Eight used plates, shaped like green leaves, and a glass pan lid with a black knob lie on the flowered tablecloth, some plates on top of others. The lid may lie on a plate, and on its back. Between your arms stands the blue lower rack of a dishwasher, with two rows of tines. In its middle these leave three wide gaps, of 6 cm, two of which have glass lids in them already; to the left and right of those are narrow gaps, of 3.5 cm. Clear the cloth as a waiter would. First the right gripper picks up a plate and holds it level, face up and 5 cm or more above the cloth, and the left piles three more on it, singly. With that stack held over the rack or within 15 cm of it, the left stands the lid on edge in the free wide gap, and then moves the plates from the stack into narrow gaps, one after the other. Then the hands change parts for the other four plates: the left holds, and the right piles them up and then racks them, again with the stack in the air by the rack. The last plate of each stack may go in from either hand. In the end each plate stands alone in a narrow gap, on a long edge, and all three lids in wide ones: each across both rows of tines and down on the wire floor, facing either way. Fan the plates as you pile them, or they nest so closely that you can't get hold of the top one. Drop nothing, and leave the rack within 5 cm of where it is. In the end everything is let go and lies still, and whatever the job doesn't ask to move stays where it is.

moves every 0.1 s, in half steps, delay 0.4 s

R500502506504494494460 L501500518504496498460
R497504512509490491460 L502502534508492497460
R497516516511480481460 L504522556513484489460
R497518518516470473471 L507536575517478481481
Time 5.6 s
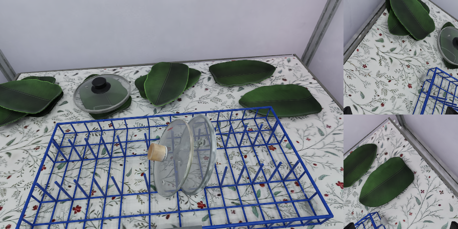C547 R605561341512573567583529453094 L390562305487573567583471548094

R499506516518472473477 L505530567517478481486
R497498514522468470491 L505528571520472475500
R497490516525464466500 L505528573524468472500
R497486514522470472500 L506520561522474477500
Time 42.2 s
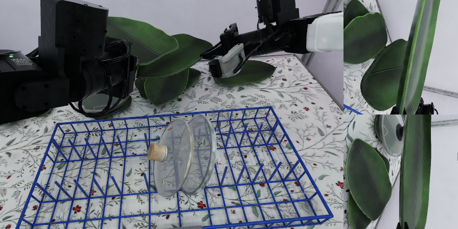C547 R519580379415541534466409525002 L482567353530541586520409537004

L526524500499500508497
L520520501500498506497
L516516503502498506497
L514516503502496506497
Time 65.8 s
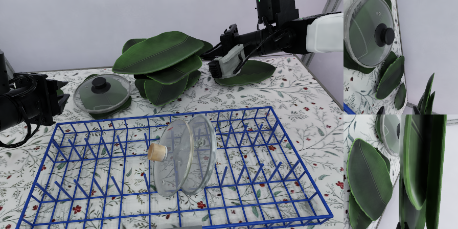C547 R519581379416541534466409525002 L433584350518544588508410543028

L431582477483506507500
L433584477483506507500
L438592475481508507500
L428600475482506505500
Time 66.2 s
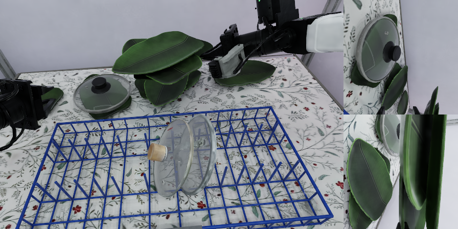C547 R519581379416541534466409525002 L425587351516544588508410543028

L440594474482506505500
L444592472484506503500
L446588472484508503500
L436592473486508503500
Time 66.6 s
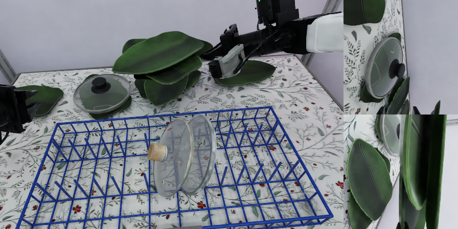C547 R519581379416541534466409525002 L413591352513544589508410543028

L442588470484506503500
L446590468482506501500
L454586467482508501500
L454586469482508499500
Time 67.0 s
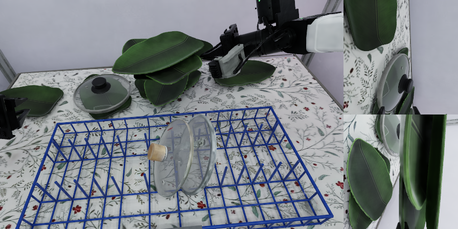C547 R519581379416541534466409525002 L402597353510545589507410544028

L452586468482506499500
L472570468484508499500
L491560481486510497500
L503552490486510497500
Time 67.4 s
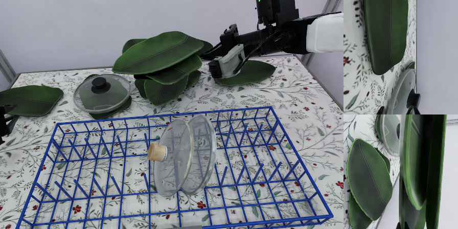C547 R519581379416541534466409525002 L390605354507546588507411546028

L504552496486508497500
L500546498486506497500
L500540496486506497500
L500540494486506497500
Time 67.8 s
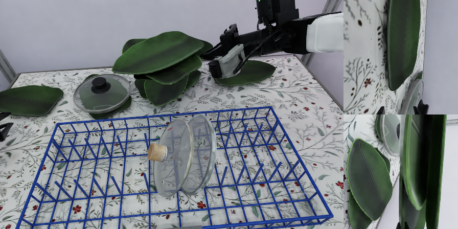C547 R519581379416541534466409525002 L385610354506548588506412548028

L501542492486504497500
L501548490484504497500
L501546486484504497500
L501542484484504497500
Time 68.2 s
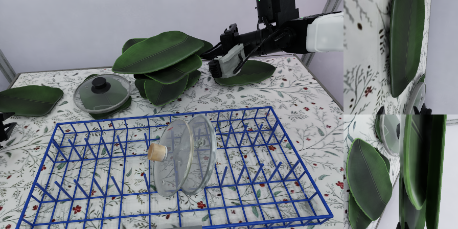C547 R519581379416541534466409525002 L384612357507548587506412548028

L501538480486504497500
L504538476486504497500
L504540474484504497500
L504538474484504497500
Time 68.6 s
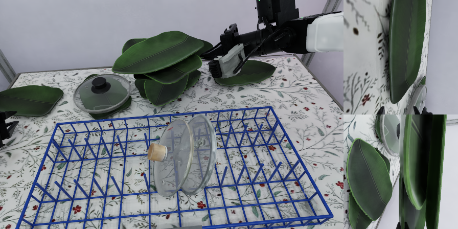C547 R519581379416541534466409525002 L384614359507549587506413548028

L504538476486504497500
L504534476486504497500
L503530480488504497500
L505522482492502497500
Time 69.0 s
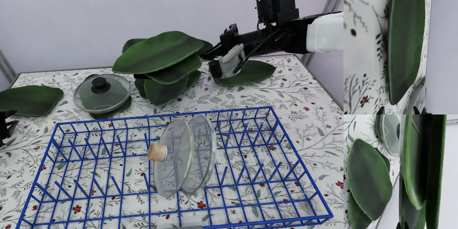C547 R519581379416541534466409525002 L384614359507549587506413548028

L505512488
L505508492
hold
L500496502
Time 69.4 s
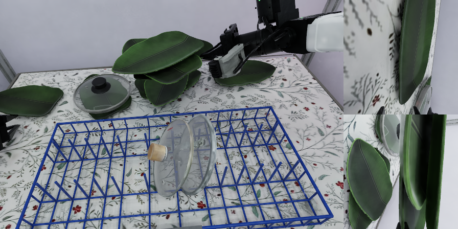C547 R519581379416541534466409525002 L384617357508553584506415553028

L500496502
L500496502
L500496502
L500496502
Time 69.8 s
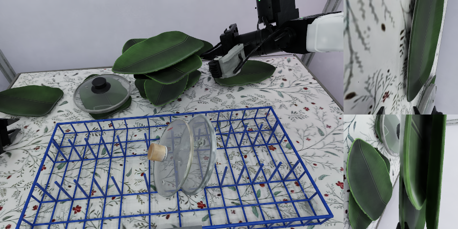C547 R519581379416541534466409525002 L384619356509554583506416554028

L500496504
L500496502
L500494504
L500496504
L500496502
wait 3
L499500512
L498502522500498502500
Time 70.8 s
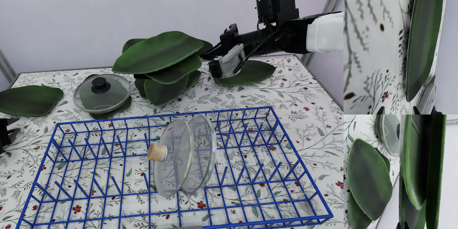C547 R519581379416541534466409525002 L384618356509554584506416554028

L501506538
L500504552
L506502559
L510502555
L509500539
L506494527
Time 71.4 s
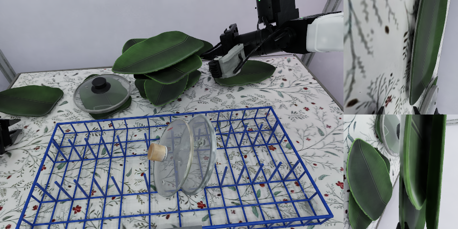C547 R519581379416541534466409525002 L384621358508555583506416554028

L503496516
L503496514
L503496514
L505498514
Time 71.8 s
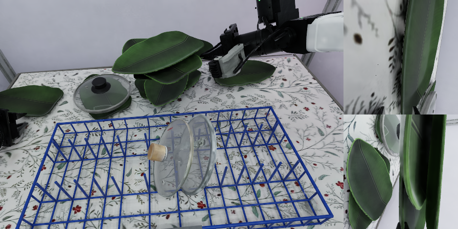C547 R519581379416541534466409525002 L385621364509553584506415553027

L505498512
L505498510
L503504514
L501510520
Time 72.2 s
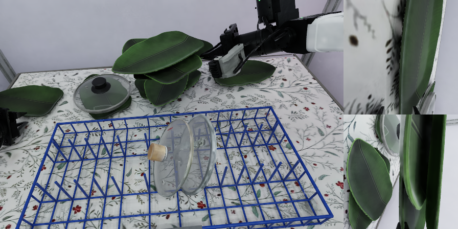C547 R519581379416541534466409525002 L385621364508553584506415553027

L500512528
L504514530
L505506520
L503500508
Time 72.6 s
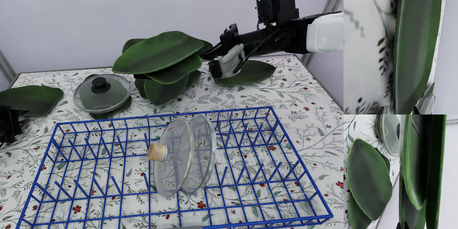C547 R519581379416541534466409525002 L385621367508554584506416553027

L502500498498500498473
L500500496498500498473
L500496498500500500486
L500500496
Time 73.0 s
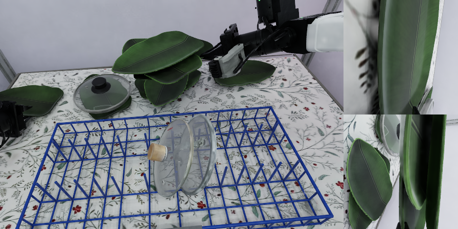C547 R519581379416541534466409525002 L386621372508553585506415552027

L500502494
L500502494
L500502494
L500502494
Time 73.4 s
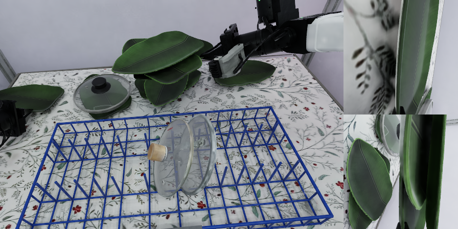C547 R519581379416541534466409525002 L386621372508553585505415552002

L500478494510502501499
L502454496520504499499
L501444486528504498499
L497434480534504498499
L495440488530502498499
L494444502526502500499
L491448511522500500499
L489454513518500501499
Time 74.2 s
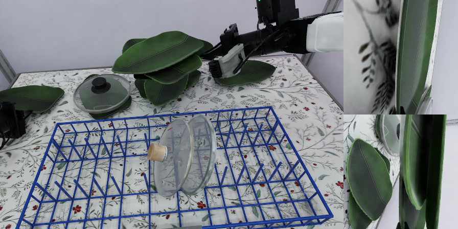C547 R519581379416541534466409525002 L387621369509551586505414550002

L489456513518500501499
L489456513518500501499
L489456513518500501499
L489456513518500501499
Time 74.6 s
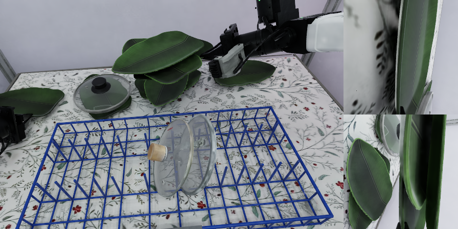C547 R519581379416541534466409525002 L387621367509550586505413549002

L489456513518500501499
L489456513518500501499
L491458513518500501499
L495460512516500501499
L501466510514500501499
L504474506510502501499
L502484504
L502496500
L502504498
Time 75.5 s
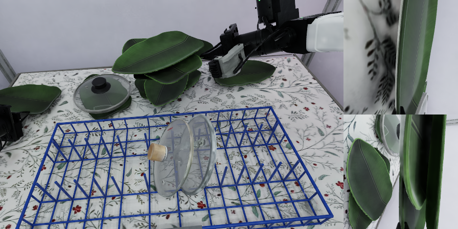C547 R519581379416541534466409525002 L386619368509546588504411546002

L500508498
L500508498
L500506498
L500506498
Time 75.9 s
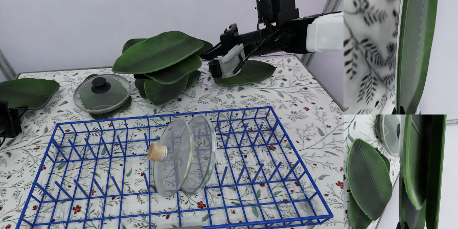C547 R519581379416541534466409525002 L386615369509542590505409541002

L500506498
L500506498
L500506498
L500506498
L507500492492496499499
L511494487488494499499
L532468480488492499499
L552442478490492499499
L582420478494494502499
L598414477494496500499
L602414477494496500499
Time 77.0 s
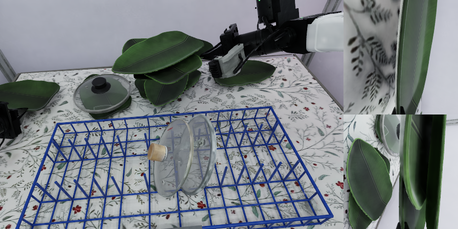C547 R519581379416541534466409525002 L386615368509544589504410544002

L598420477492496499499
L596428479490496501499
L595424483492496501499
L601416487496496502499
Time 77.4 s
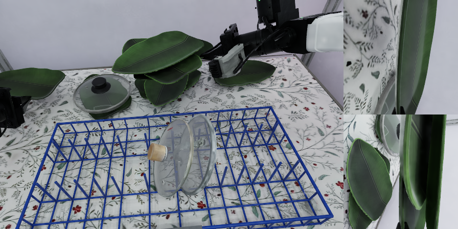C547 R519581379416541534466409525002 L399600366510543590505410543002

L603412487498496500499
L605414486498496500499
L605418486498496502499
L595436489496494502499
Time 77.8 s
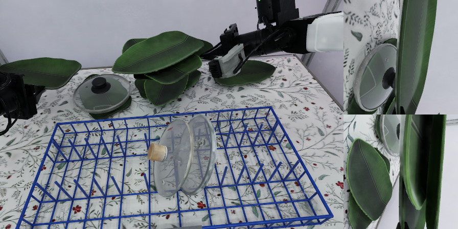C547 R519581379416541534466409525002 L416588361513546588507411545002

L585452490496494504499
L573468495494492504499
L568474497494492504499
L570478499496492504499
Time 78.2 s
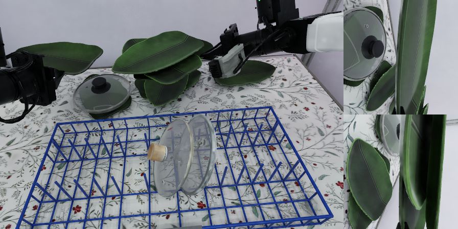C547 R519581379416541534466409525002 L436576359518545588509411544002

L576482497496494506499
L554498500494494506499
L556498502494494506499
L558496502496494506499
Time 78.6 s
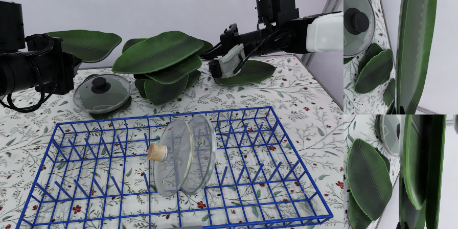C547 R519581379416541534466409525002 L449567356520544588509410543002

L574490503498494506499
L562496500498496504499
L566500501498496504499
L564502503498494504499
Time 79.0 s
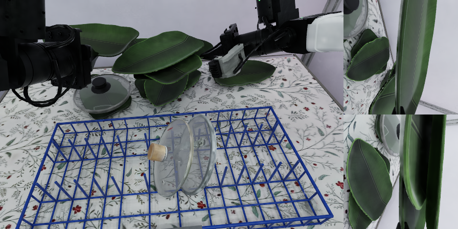C547 R519581379416541534466409525002 L460562355522544587510410543002

L576498505498494504499
L564502503498496504499
L566508501498496504499
L564514503498492506499
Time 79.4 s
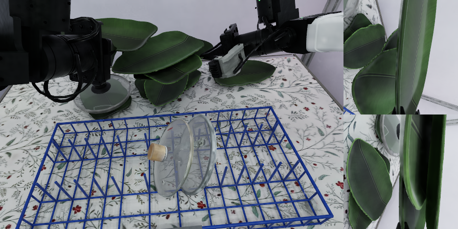C547 R519581379416541534466409525002 L471559353525544586511410542002

L570514507500492504499
L570518503500494504499
L556528500498494506499
L540530505498492506499
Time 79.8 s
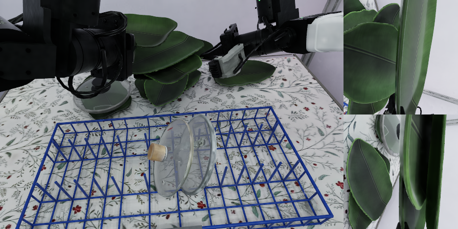C547 R519581379416541534466409525002 L482557353528543586511410541002

L531530508500492506499
L526530508500492506499
L526528506500492506499
L526522508502492504499
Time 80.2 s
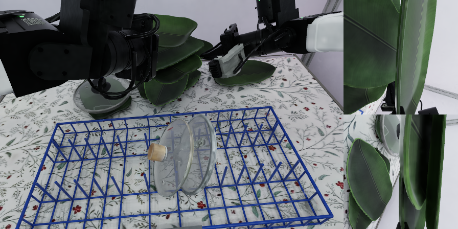C547 R519581379416541534466409525002 L492558352530542586511409541002

L526518508502492504499
L524518508502494504499
L524518508502494502499
L520518505502494502499
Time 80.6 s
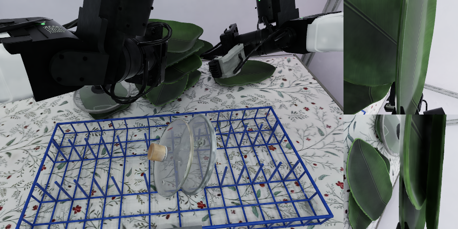C547 R519581379416541534466409525002 L495561352529544585512410542002

L516514507502492502499
L514510507502492502499
L511508509502492502499
L509508509502492502499
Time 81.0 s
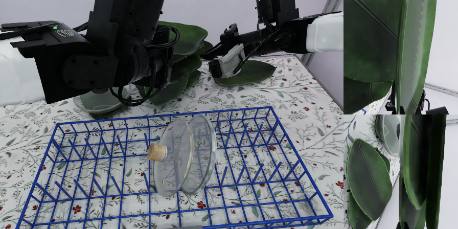C547 R519581379416541534466409525002 L498562352529544585513410542002

L510510507502492504499
L508514505502494504499
L504512502
L498506500
